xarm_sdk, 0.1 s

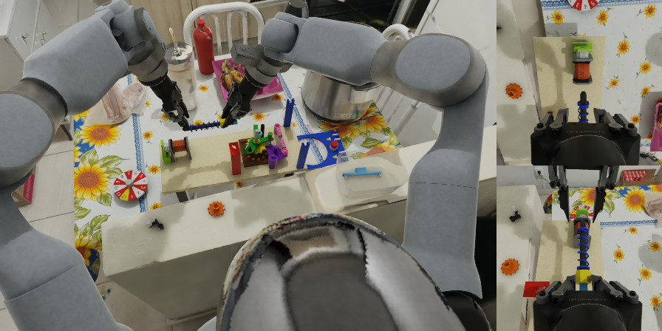R 593 -30 299, 3 51 -86, 100 -6 0, 25. L 595 69 329, -3 -26 -97, 100 -8 -1, 41. Camera 4 48 1019, 51 -13 -85, -25 -97 0
right.set_servo_cartesian([593.3, -30.3, 299.1, 179.7, -30.5, 87.0])
right.set_gripper_position(208)
left.set_servo_cartesian([594.8, 69.0, 328.9, -179.4, 15.0, 85.4])
left.set_gripper_position(346)

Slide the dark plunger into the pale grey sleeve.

right.set_servo_cartesian([593.2, -39.6, 284.2, 179.7, -30.6, 86.9])
right.set_gripper_position(0)
left.set_servo_cartesian([598.6, 73.3, 339.0, -180.2, 15.0, 85.5])
left.set_gripper_position(352)
